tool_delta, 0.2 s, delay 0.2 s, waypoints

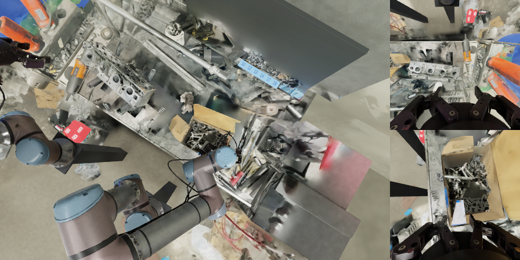R 101 1086 0, -1 100 0, 60 1 80, 63. L -554 749 366, 28 86 42, -84 1 55, 88. Camera 1170, 0 99 12, 100 0 0

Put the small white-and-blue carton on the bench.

R499500499500499500475
